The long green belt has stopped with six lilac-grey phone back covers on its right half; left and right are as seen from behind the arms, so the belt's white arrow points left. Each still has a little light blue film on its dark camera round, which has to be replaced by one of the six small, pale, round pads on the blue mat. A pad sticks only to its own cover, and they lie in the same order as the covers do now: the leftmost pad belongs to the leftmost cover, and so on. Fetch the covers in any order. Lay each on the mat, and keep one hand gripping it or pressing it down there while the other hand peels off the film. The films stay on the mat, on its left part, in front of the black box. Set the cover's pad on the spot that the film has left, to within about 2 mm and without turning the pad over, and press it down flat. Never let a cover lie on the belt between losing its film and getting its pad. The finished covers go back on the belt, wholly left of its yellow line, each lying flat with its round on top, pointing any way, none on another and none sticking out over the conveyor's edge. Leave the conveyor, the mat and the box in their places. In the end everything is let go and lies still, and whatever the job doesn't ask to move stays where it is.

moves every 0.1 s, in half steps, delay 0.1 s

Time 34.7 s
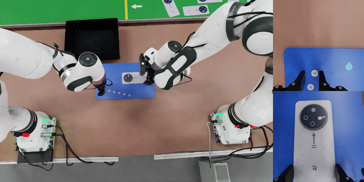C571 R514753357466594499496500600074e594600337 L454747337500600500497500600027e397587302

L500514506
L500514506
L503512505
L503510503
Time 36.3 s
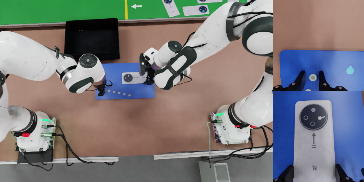C571 R514753357466594499496500600074e594600337 L454750338500600500497500600027e401588302

hold
hold
hold
hold
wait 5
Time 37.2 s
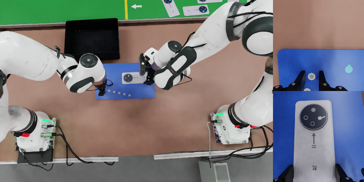C571 R514753357466594499496500600074e594600337 L454751338500600500497500600027e401589302

L499500498500500500478
L499500498500500500478
L499500498500500500479
L497500495500500500493
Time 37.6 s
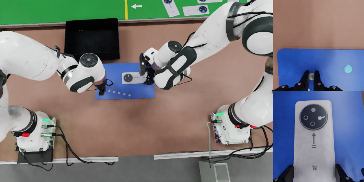C571 R514753357466594499496500600074e594600337 L454751338500600500497500600012e401589302

L497500495500500500493
L497500495500500500493
L497500497
L497500497
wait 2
L497496497
L497492497
L502476501
L507460504
L526456518
L549454533
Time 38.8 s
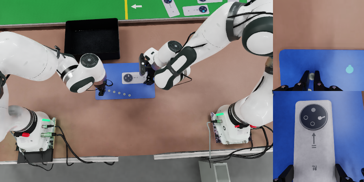C571 R514753357466594499496500600074e594600337 L454750338499600499497501600012e401588301

L566460546
L575468552
L575478559
L576488563
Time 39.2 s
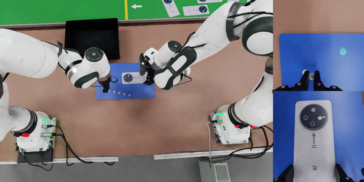C571 R514753357466594499496500600074e594600337 L462744340501600498497502600012e400588301

L574496569
L576500569
L576502569
L579500568
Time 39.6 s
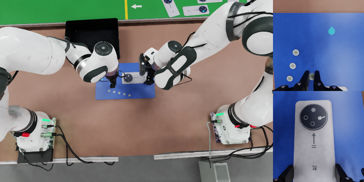C571 R514753357466594499496500600074e594600337 L472742346501600499497501600012e404590302

L579500566
L574500560
L561502550
L552508546
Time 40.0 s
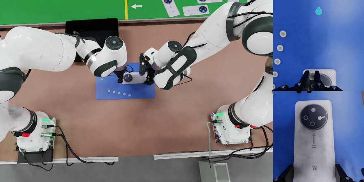C571 R514753357466594499496500600074e594600337 L481742353500600500498500600012e410594304

L545512540
L541512539e536530512
L534510533e530526511
L527514530
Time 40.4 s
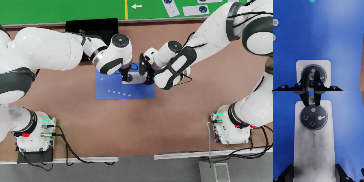C571 R514753357466594499496500600074e594600337 L486743356500600500497500600012e414597305

L519516528
L516518525
L514516525
L514516525
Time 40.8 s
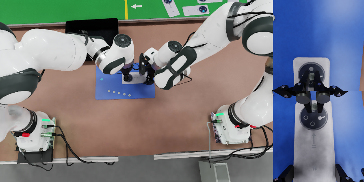C571 R514753357466594499496500600074e594600337 L488745357499600499497500600012e416599305

L514514523
L514510523
L514506523
L514502523
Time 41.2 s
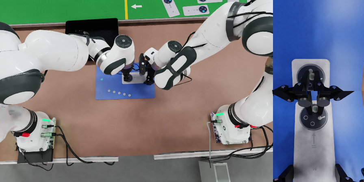C571 R514753357466594499496500600074e594600337 L488747357498600499497501600012e418600306

L514502523
L512502522
L508502517
L506502510
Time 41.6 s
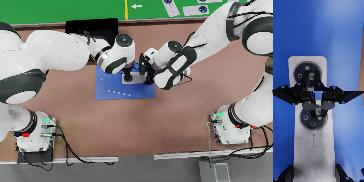C571 R514753357466594499496500600074e594600337 L489747359499600500497500600012e418601306

L503502503
hold
L502500494
L499498496
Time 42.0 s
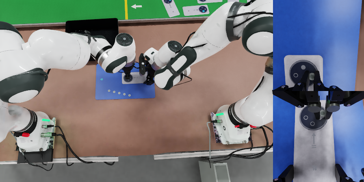C571 R514753357466594499496500600074e594600337 L490747360500600500497500600012e419602307

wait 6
L499502498
L501506498
L501506498
L501508498
L500510500
L500512500
L500512500
L500512500
L500510500
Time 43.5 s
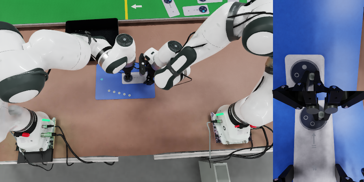C571 R514753357466594499496500600074e594600337 L490748359500600500497500600012e419602307

L500510500
L499508502
L499508502
L499508502
L500506500
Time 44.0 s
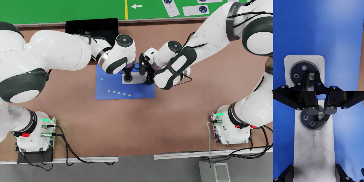C571 R514753357466594499496500600074e594600337 L490749359500600500497500600012e420602307

L500504500
hold
hold
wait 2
L500500500500498500516
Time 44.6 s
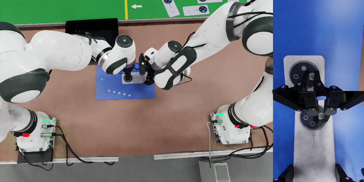C571 R514753357466594499496500600074e594600337 L490749359500600500497500600012e420603307

L500500500500498500516
L500500500500498500516
L499498504
L498496506
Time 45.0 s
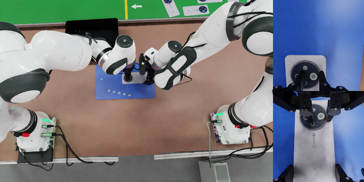C571 R514753357466594499496500600074e594600337 L490749359500600500497500600028e420603307

L496494505
L497488503
L497484503
L499480502
L500476500
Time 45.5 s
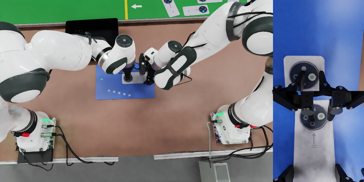C571 R514753357466594499496500600074e594600337 L490749360500600500496500600028e420603307

L501476498
L499478496
L497480495
L498480493
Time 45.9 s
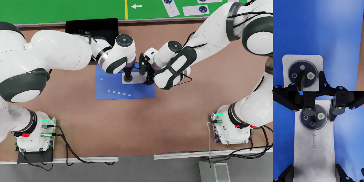C571 R514753357466594499496500600074e594600337 L490749360501600500496500600028e420602307

L498480493
L498480493
L498480493
L495482495
L495488495
L495494496
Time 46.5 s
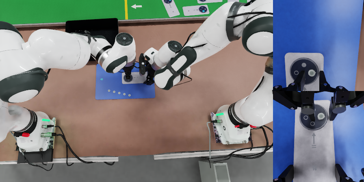C571 R514753357466594499496500600074e594600337 L491747360501600500496500600028e419602307

L492502498
L492506498
L492506500
L495502503
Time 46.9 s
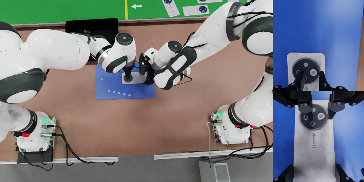C571 R514753357466594499496500600074e594600337 L490746359500600499496501600028e418601307

hold
L503500505
L503500503
L503500503
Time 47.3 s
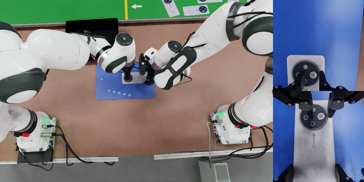C571 R514753357466594499496500600074e594600337 L489747359499600500496500600028e418601307

L504500501
hold
hold
hold
hold
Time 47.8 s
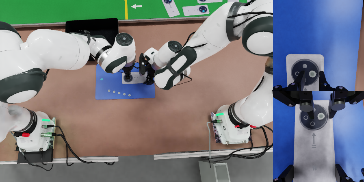C571 R514753357466594499496500600074e594600337 L490746360500600500496500600028e418601307

L501500498500502500473
L501502498500502500473
L501504498500502500474
L500506500500500500491
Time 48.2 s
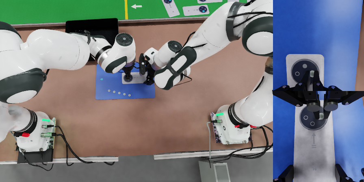C571 R514753357466594499496500600074e594600337 L490746360500600500496500600001e418601307

L500510500
L502514501
L502516501
L504516501
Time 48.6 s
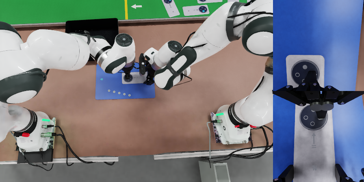C571 R514753357466594499496500600074e594600337 L489747359500600501496499600001e418601306

L504518501
L504520501
L503520503
L503520503
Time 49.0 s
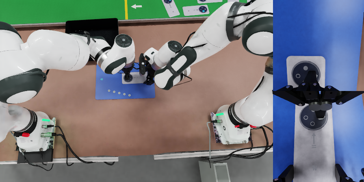C571 R514753357466594499496500600074e594600337 L489747359500600501497499600001e418601306

L505520504
L505520504
L507518504
L507518504
L507518506
L507518506
L509510507
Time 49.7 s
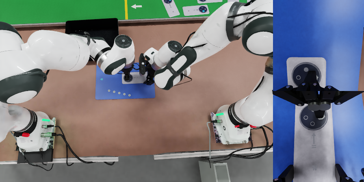C571 R514753357466594499496500600074e594600337 L489748359500600501497499600001e419601306

L510500507
L511488505
L511482505
L509478505498500499530
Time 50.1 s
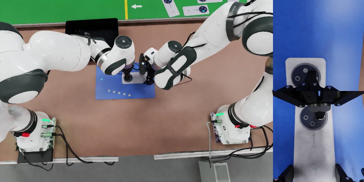C571 R514753357466594499496500600074e594600337 L489749359500600501497499600001e419602307

L505474504498500501530
L501476502498500501540
L498476501498500501540
L496478499498500501540
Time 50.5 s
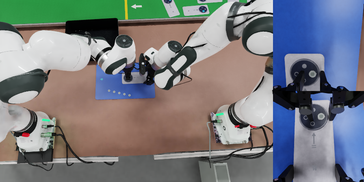C571 R514753357466594499496500600074e594600337 L490748360501600502497498600042e419602307

L494478498497500503540
L494478498497500503534
L494478498497500503520
L496480501498500501508
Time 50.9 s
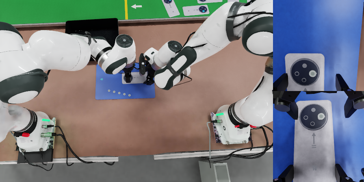C571 R514753357466594499496500600074e594600337 L490747359501600501497499600086e419602306

L496484501
L496492499
L496500499
L496504499
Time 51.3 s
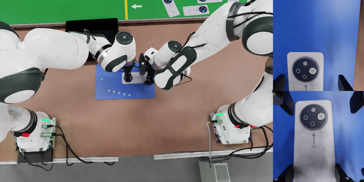C571 R514753357466594499496500600074e594600337 L490744360500600500497500600089e418600306

L496506499
L496506499
L498506499
L498504499
hold
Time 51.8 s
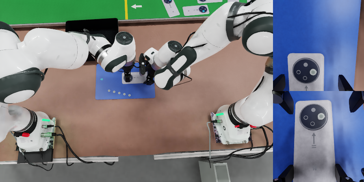C571 R514753357466594499496500600074e594600337 L490745359500600500497500600089e417600306

hold
hold
hold
R499500498500500500517
R499498498500500500517 L504502501
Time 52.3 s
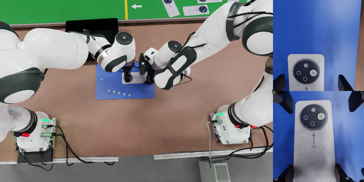C571 R514753357466594499496500600074e594600337 L489745359500600500497500600089e417600306

R499498498500500500517 L504502501
R493492502499500502507
R487474511
R488458513
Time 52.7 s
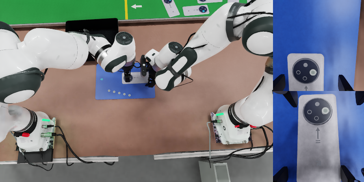C571 R516754355468595498496501600090e594600336 L490745360500600500497500600090e417600306

R499432518501502502500
R510406524501504502500
R514410523
R528410533504508501500
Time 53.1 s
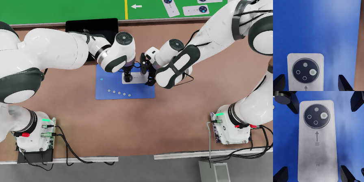C571 R516749356467594497496502600090e597597335 L490745360500600500497500600090e417600306

R538416542504512501500
R544428552504518501500
R547438561504520501500
R548446566504520501500
